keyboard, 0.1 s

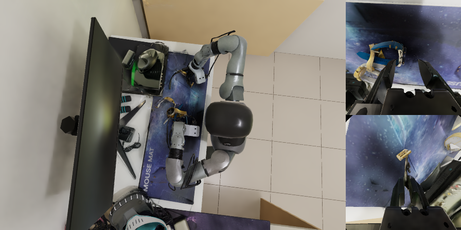R 82 1013 404, -28 94 -18, -86 -33 -39, 7. L 37 983 100, 9 100 3, -10 4 -99, 47. Camera 1058, 0 98 18, 100 0 0

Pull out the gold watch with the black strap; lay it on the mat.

R> f1 w1 x7 L> w2 e1 x1
